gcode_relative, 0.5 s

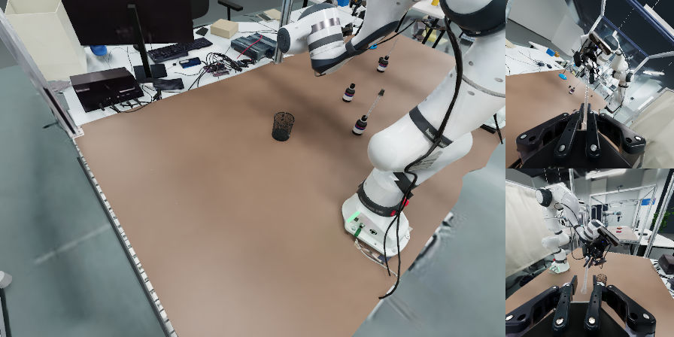R 502 112 437, -35 87 -34, 93 37 -1, 36. L 462 219 398, -1 -99 -12, -79 -7 61, 9. Camera -57 1143 755, 46 -46 -76, -63 -77 8

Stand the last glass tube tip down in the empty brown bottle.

T1 G91 G1 X-4.2 Y10.5 Z-3.5 A0.0 B0.0 C0.0 S36.1
T2 G91 G1 X0.0 Y0.0 Z0.0 A0.0 B0.0 C0.0 S0.0
